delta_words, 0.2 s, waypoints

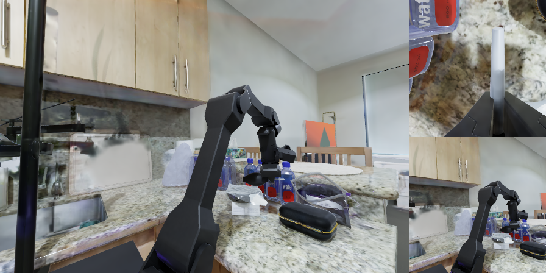R 253 147 590, 18 95 26, -37 31 -88, 4. Camera 274, 0 -4 100, 100 3 0

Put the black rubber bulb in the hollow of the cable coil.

R left 47 down 4 away 26 tipnear 2 ccw 15 close 4
